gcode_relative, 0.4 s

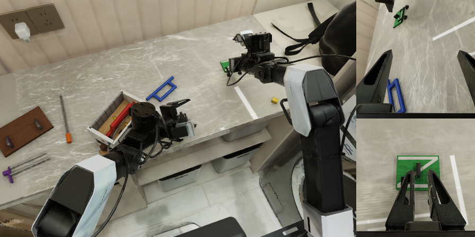R 611 -388 50, 79 -6 -61, -8 -100 0, 17. L 428 -139 83, 36 -89 -29, -69 -4 -73, 79. Camera 81 10 675, 49 -16 -85, -31 -95 0

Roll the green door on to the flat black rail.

T1 G91 G1 X-0.1 Y0.0 Z-0.5 A0.0 B0.0 C0.0 S17.4
T2 G91 G1 X-0.6 Y-0.4 Z0.0 A-0.1 B-0.2 C-0.2 S77.9
